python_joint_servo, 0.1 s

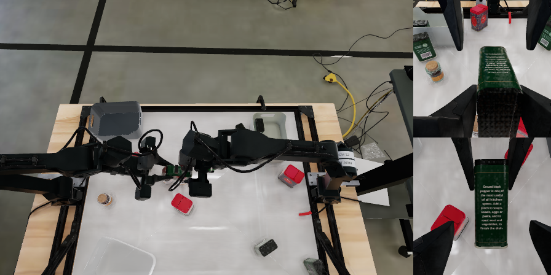R joints -5 109 108 -55 -2 -4, 36 26 226, 0 57 -82, 100 0 0, 63. L joints 9 70 48 -11 8 5, 38 83 210, 0 -86 -52, -100 1 0, 32. Camera -162 -17 931, 40 -2 -92, -1 -100 2
right.servo_j([-0.086, 1.911, 1.886, -0.954, -0.042, -0.078])
right.gripper.move(0.063)
left.servo_j([0.157, 1.214, 0.839, -0.193, 0.140, 0.092])
left.gripper.move(0.032)

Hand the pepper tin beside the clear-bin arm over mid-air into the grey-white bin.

right.servo_j([-0.086, 1.957, 1.867, -0.885, -0.049, -0.076])
right.gripper.move(0.062)
left.gripper.move(0.021)
